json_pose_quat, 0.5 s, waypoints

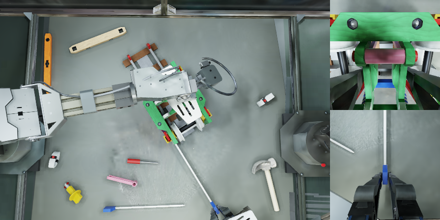R -197 -158 48, 23 13 -96, 53 -85 2, 9. L 112 -31 102, 1 0 -100, -85 -53 -1, 53. Camera -4 0 845, 13 -1 -99, 1 -100 1
{"right": {"position": [-0.197, -0.158, 0.048], "rotation": [0.029, -0.952, -0.274, -0.130], "gripper": 0.009}, "left": {"position": [0.112, -0.031, 0.102], "rotation": [0.002, -0.875, 0.485, -0.002], "gripper": 0.053}}

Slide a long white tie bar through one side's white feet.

{"right": {"position": [-0.190, -0.154, 0.049], "rotation": [0.029, -0.953, -0.273, -0.129], "gripper": 0.000}, "left": {"gripper": 0.046}}
